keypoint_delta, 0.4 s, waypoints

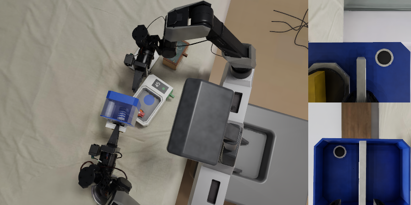R -70 798 195, -29 0 -96, 0 100 0, 34. L -128 795 52, 27 1 96, -1 -100 1, 8. Camera 1062, 0 98 18, 100 0 0

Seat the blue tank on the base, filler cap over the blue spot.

R500500499501495500501504500 L501494501503506500502490500
